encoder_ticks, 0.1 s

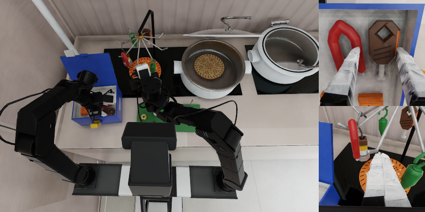R joints 58 117 -85 -33 -37 -4, 399 68 282, 93 35 -10, 35 -94 0, 0. L joints -11 98 -71 49 -13 72, 281 239 110, 7 -26 -96, -99 -11 -4, 48. Camera 9 -31 844, 37 2 -93, 3 -100 -1
2704,3374,1085,1669,1624,2007,0,1918,3164,1239,2608,1896,2872,48

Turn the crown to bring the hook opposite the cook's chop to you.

2718,3397,1047,1683,1598,2007,0,1915,3174,1254,2607,1896,2869,48
